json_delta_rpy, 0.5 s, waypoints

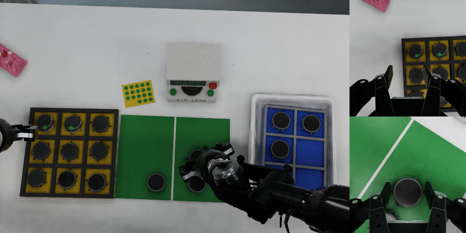R 373 -43 22, 35 25 -90, 57 -82 0, 56. L 390 383 125, 37 0 -93, 0 -100 0, 57. Camera 155 0 1101, 28 2 -96, 7 -100 0

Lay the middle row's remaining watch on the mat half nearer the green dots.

{"right": {"position": {"x": 2.2, "y": -18.5, "z": 33.8}, "rotation": {"roll": 0.9, "pitch": -1.5, "yaw": -1.3}, "grip": 0.65}, "left": {"position": {"x": 0.0, "y": -0.2, "z": 0.0}, "rotation": {"roll": 0.0, "pitch": 0.0, "yaw": -0.1}}}
